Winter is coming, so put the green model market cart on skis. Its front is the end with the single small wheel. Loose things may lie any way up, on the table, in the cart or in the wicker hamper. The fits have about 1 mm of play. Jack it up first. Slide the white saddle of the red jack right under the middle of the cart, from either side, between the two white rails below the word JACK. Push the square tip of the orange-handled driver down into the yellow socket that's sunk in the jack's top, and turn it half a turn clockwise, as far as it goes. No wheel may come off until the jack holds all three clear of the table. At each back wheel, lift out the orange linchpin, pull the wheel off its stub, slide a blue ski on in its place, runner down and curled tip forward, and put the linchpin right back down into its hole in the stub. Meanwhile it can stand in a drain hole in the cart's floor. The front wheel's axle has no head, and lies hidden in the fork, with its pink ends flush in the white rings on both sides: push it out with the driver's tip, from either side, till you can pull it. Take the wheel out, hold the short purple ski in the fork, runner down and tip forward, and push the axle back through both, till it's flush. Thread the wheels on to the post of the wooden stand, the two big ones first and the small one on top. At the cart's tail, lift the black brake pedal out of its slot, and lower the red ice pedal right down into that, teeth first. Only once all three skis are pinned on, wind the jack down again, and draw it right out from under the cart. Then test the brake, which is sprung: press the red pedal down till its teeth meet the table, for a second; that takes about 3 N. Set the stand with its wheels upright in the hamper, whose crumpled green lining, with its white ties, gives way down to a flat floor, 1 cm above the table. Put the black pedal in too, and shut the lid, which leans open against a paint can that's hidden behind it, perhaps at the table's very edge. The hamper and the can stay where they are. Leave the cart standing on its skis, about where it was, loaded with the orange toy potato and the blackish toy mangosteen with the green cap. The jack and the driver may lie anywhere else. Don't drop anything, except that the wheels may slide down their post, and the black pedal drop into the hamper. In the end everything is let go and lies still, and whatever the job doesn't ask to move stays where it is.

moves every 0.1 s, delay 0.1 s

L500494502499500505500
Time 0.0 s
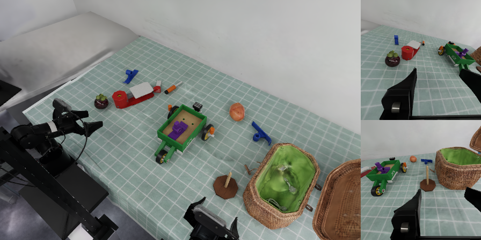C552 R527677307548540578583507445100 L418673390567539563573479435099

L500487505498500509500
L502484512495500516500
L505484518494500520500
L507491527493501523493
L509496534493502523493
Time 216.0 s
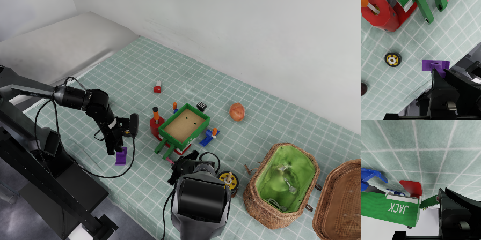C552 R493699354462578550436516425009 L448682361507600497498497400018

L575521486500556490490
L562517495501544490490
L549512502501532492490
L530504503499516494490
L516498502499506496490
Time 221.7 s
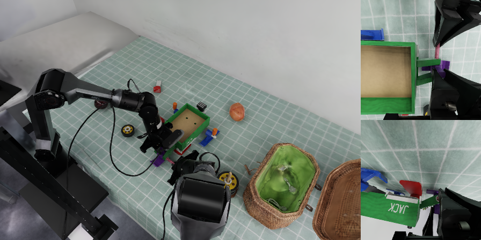C552 R493699354462578550436516425009 L481691365512599490434500424018

R497500502
R494500503
R492500504
R491499506
R491499507
R490500508500501500492
R492500506
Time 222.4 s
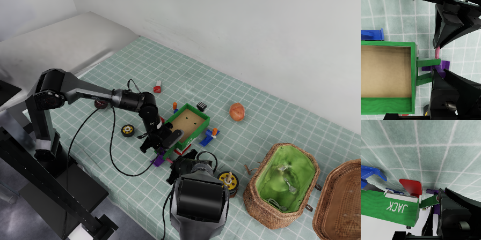C552 R492699355463578550436518425009 L481691365512599490434500424018

R493500505
R495500504
R495500503
R495500503
R495500503
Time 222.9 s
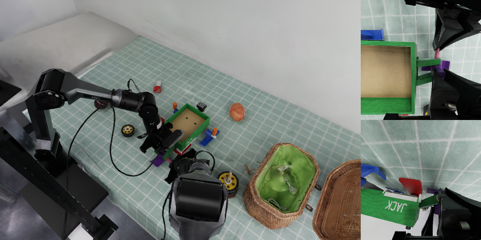C552 R491699355464578551436519426009 L481691365512599490434500424018

R496500503
R497500502
R498500501
hold
hold
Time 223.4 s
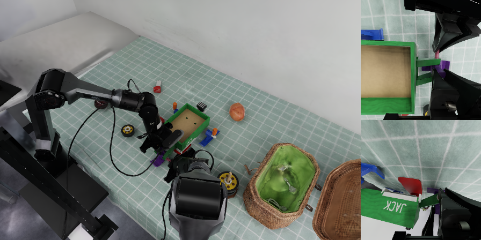C552 R490699356464578551436518426009 L481691365512599490434500424018

hold
R497500503
R495500505
R493500507
R493499507
R496499505
R498500502
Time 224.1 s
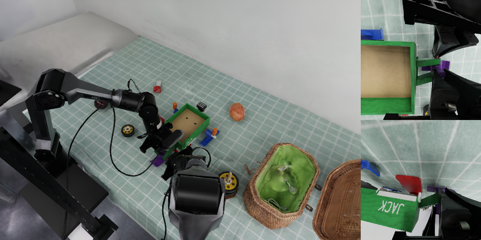C552 R488699358463578550435517426009 L481691365511599490434500424018

R500500501500500500514
R501499500500500499508
hold
hold
hold
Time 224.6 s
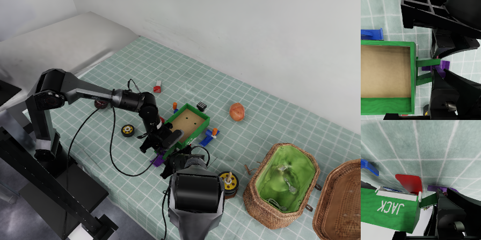C552 R487699359463578550434516426017 L481691365511599490434500424018

hold
hold
R506500496
R510500492
R512500489
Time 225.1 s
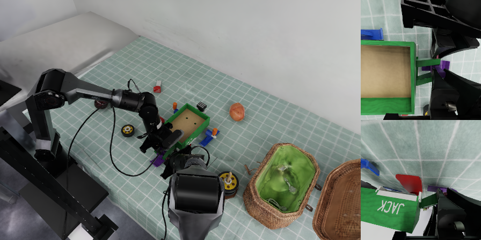C552 R488699359463578550435517426017 L481691365511599490434500424018

R513500488
R507500491500499501490
R503500494501499502490
R500499496
R499499497
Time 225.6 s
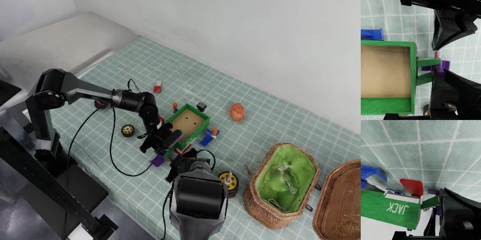C552 R492699356464579550435518426004 L481691365511599490434500424018

R499498498
R499498498
R495499501
R491499505
R489500507
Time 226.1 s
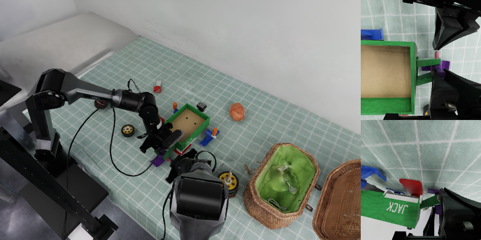C552 R491699356463578551435517426004 L481691365511599490434500424018

R488500510
R490501511
R491502512
R494502509
R497502506
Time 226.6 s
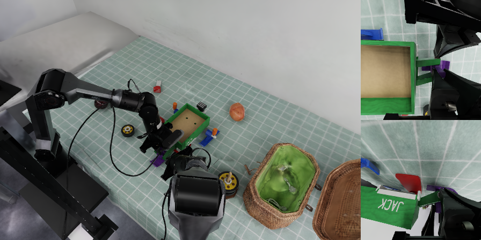C552 R487698358462577551436518426004 L481691365511599490434500424018

R498502504
R499502504
R499502504
R499502504
R499502503
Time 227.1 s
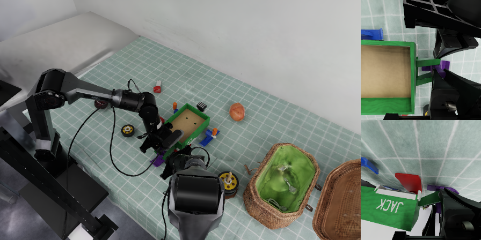C552 R487698359462577551435517426004 L481691365511599490434500424018

hold
hold
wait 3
R507499495
R513498490
R516497487
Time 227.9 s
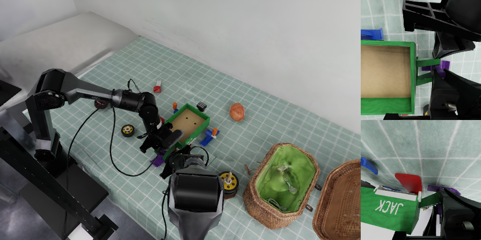C552 R487699360463578551434517426004 L481691365511599490434500424018

R515496483499498500500
R509497486500497500500
R503498490500497500500
R500499493
R499499494
